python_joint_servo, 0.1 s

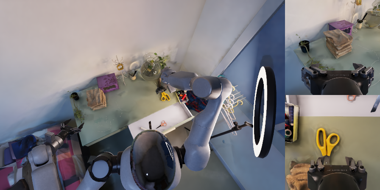R joints 71 80 -133 97 -22 38 -2, 509 -166 151, 13 8 -99, -34 94 3, 63. L joints 141 -54 -112 -121 -53 34 51, 302 469 232, 77 -30 -56, -36 -93 1, 102. Camera -16 23 1170, 45 -3 -89, -9 -100 -1
right.servo_j([1.246, 1.400, -2.327, 1.692, -0.388, 0.657, -0.028])
right.gripper.move(0.063)
left.servo_j([2.468, -0.934, -1.958, -2.107, -0.927, 0.590, 0.892])
left.gripper.move(0.102)

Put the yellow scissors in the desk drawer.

right.servo_j([1.253, 1.410, -2.377, 1.655, -0.436, 0.678, 0.027])
right.gripper.move(0.064)
